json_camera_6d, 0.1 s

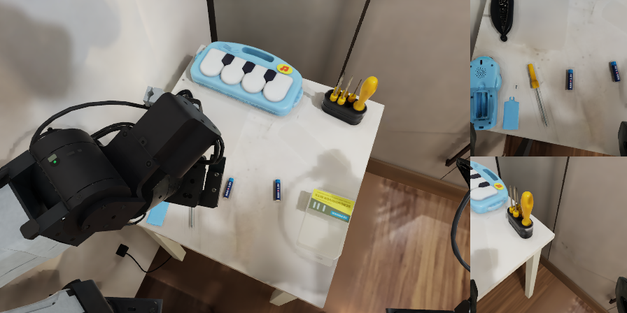R 378 -5 508, -24 -57 79, 92 -38 0, 98. L -81 14 519, 12 -9 99, 98 19 -10, 98. Camera 709, -2 -43 -90
{"right": {"position": [0.378, -0.005, 0.508], "rotation": [-0.299, -0.729, -0.616, 0.925, -0.381, 0.002], "gripper": 0.098}, "left": {"position": [-0.081, 0.014, 0.519], "rotation": [0.176, -0.978, -0.113, 0.977, 0.187, -0.102], "gripper": 0.098}}

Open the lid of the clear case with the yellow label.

{"right": {"position": [0.356, 0.006, 0.515], "rotation": [-0.406, -0.613, -0.678, 0.836, -0.549, -0.005], "gripper": 0.098}, "left": {"position": [-0.053, 0.024, 0.527], "rotation": [0.133, -0.972, -0.195, 0.980, 0.159, -0.121], "gripper": 0.098}}
